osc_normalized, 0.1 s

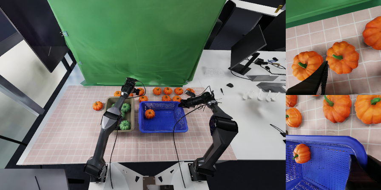R 428 -272 92, 25 52 -82, 1 -85 -53, 19. L 571 138 96, 47 6 -88, -18 -97 -17, 97. Camera -68 57 852, 62 -3 -78, -1 -100 3

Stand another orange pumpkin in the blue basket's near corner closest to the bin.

[0.000, 0.000, 0.000, 0.000, 0.000, 0.000, 0.74, 0.010, 0.011, -0.011, 0.000, 0.001, -0.005, -0.97]
